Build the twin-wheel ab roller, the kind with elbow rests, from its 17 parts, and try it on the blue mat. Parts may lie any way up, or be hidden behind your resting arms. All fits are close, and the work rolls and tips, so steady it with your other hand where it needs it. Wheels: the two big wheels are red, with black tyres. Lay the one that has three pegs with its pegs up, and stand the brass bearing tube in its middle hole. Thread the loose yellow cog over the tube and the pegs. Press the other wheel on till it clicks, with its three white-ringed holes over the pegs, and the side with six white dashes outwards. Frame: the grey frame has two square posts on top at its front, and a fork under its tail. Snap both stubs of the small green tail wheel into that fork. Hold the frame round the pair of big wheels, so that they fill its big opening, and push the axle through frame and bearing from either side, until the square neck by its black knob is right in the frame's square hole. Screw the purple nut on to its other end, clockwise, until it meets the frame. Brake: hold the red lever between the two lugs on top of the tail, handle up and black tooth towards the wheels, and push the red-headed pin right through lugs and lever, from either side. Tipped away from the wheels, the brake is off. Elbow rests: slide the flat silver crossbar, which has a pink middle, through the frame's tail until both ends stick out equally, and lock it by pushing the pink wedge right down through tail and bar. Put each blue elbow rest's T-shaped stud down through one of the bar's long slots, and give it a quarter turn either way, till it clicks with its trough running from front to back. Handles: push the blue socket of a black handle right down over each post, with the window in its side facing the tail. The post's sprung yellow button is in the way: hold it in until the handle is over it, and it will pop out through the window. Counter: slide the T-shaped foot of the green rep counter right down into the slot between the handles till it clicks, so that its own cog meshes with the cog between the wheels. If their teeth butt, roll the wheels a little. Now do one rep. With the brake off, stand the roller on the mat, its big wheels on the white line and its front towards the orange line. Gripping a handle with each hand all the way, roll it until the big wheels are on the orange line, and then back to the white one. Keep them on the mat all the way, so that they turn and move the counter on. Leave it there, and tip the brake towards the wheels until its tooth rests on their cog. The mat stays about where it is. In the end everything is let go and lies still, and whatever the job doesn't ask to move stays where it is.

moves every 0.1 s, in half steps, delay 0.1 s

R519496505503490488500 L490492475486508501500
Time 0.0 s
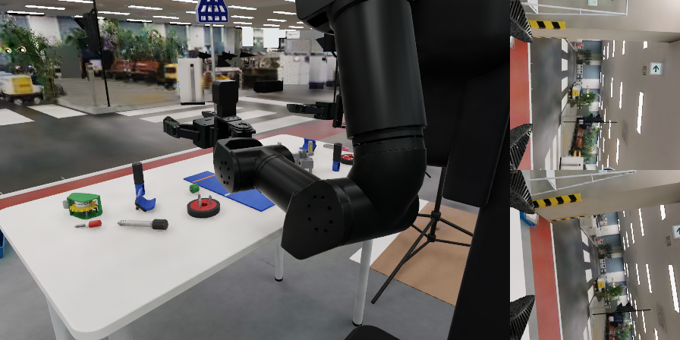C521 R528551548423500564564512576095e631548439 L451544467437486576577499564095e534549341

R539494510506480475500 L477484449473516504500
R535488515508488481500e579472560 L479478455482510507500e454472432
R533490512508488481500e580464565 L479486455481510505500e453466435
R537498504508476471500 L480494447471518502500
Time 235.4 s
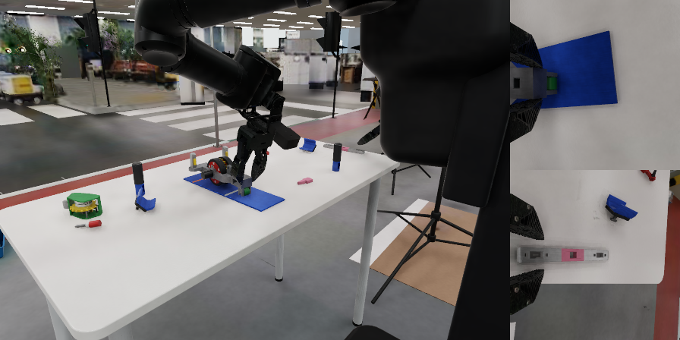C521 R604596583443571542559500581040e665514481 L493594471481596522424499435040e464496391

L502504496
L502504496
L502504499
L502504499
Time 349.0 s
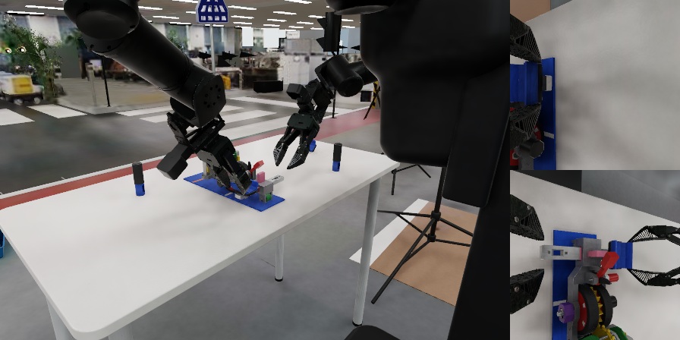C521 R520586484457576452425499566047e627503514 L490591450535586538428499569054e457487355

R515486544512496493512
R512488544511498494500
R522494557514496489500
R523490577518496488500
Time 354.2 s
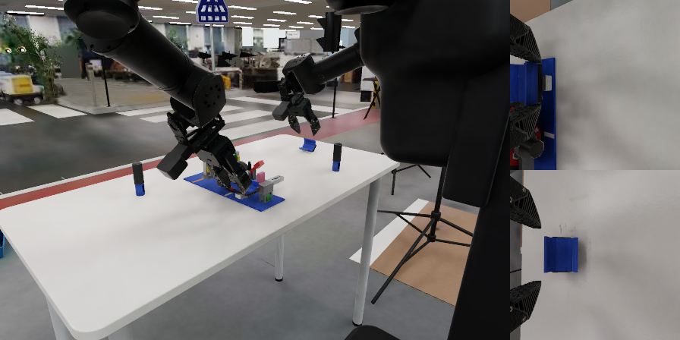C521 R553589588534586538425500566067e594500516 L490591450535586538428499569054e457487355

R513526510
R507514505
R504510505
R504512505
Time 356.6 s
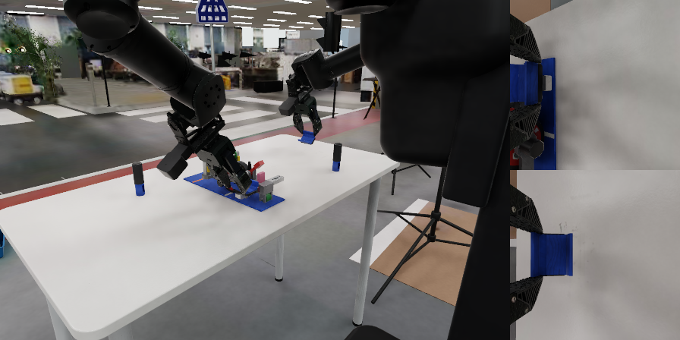C521 R554588588521591535422495562054e604497518 L490591450535586538428499569054e457487355

R492474461486488537490
R492480458485490535490
R492482455483492534490
R489484455485494535490
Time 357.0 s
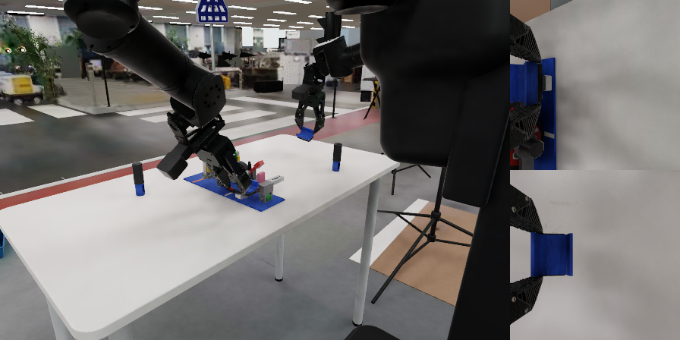C521 R551584579494597524420481556054e623492518 L490591450535586538428499569054e457487355

R492486455485496535490
R494488454483498534490
R491488453483500534490
R490490452482500535490
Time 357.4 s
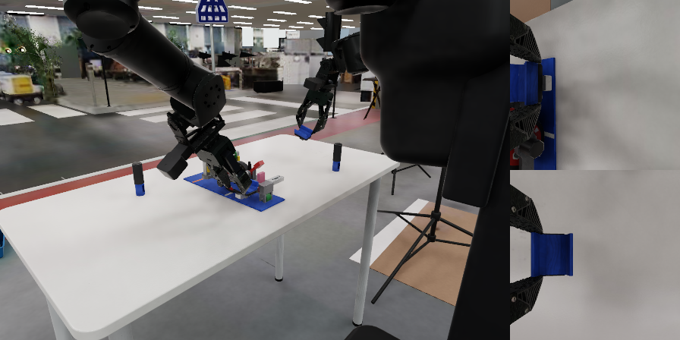C521 R547581569468594512425467557054e635489516 L490591450535586538428499569054e457487355

R491492451481502533490
R495494453481506531490
R490494449479506532490
R490496446478508530490
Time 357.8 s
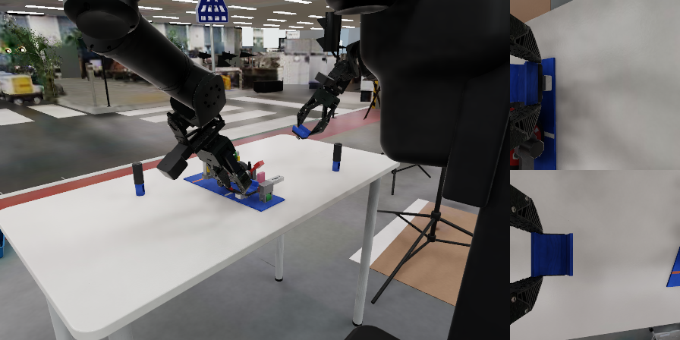C521 R543578558445583500436458564054e643488513 L490591450535586538428499569054e457487355

R493498449478512527490
R492500445477514526490
R490500442476514527490
R491500441473516524490
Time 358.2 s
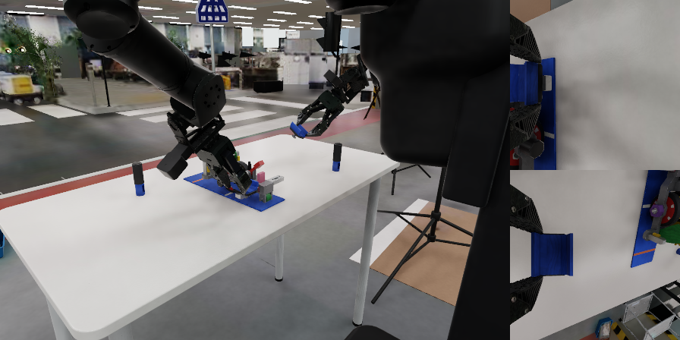C521 R539576547427568493452456576054e647488510 L490591450535586538428499569054e457487355

R491502441473520521490
R489500438475522520490
R489502435472522517490
R489502435473522514490
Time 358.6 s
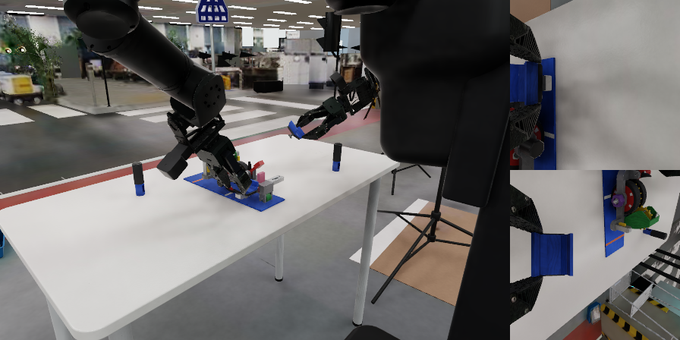C521 R535575536416554494471465589054e650488509 L490591450535586538428499569054e457487355

R486500434473524511490
R485500433471526508490
R486500434471528505490
R486500434473528501490
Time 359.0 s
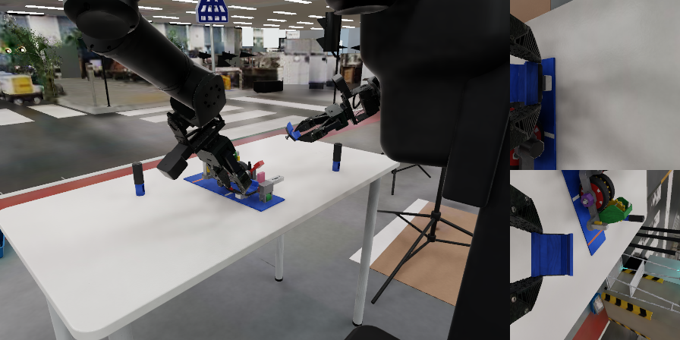C521 R531574524411546501492482598054e652488507 L490591450535586538428499569054e457487355

R485500430473528498490
R484498431473528496490
R482500430474528493490
R480498429476526489490
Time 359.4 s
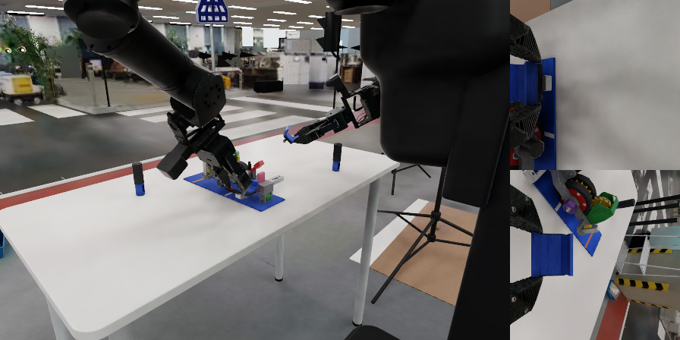C521 R529574512414549513515500599054e652489507 L490591450535586538428499569054e457487355

R478496428476526486490
R473490434479524486490e478538505
R472490433479522483490e468548505
R476496435481524479490
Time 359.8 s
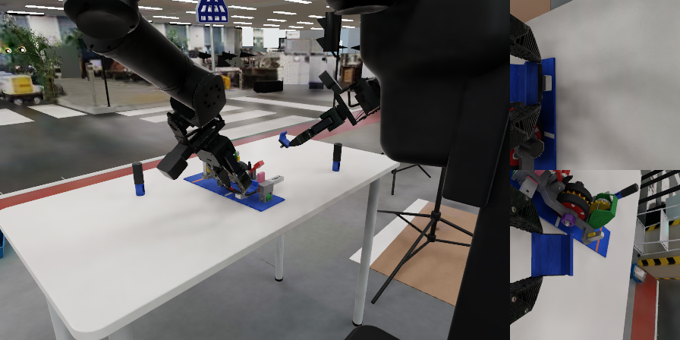C521 R526575500424562521536513593054e648494508 L490591450535586538428499569054e457487355

R473494434483522478490
R469494435483518475490
R469494438484516474490
R468496444489516473490
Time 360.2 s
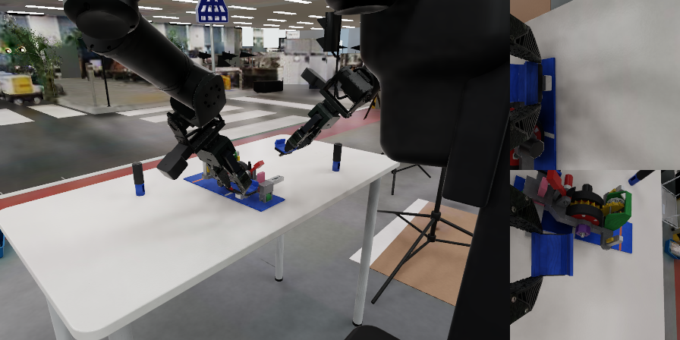C521 R524576488443579523554515583054e636506510 L490591450535586538428499569054e457487355

R471500444489514470490
R474498464492506483490
R476502473496504485490
R490512477497508477490
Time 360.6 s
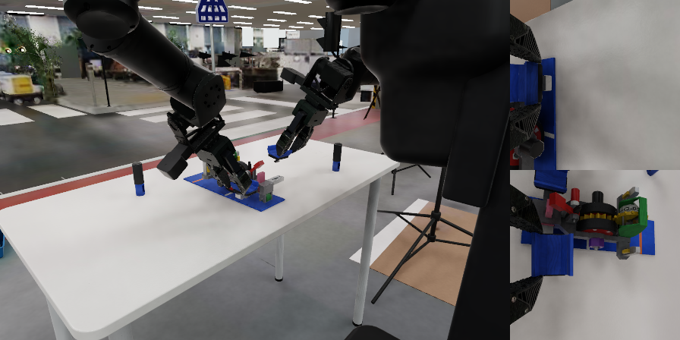C521 R520577479460589522563509577054e618515510 L490591450535586538428499569054e457487355

R483510465494506479490
R488514482496504485490
R493518491498502491490e463484509
R498518497499502493490e471474515
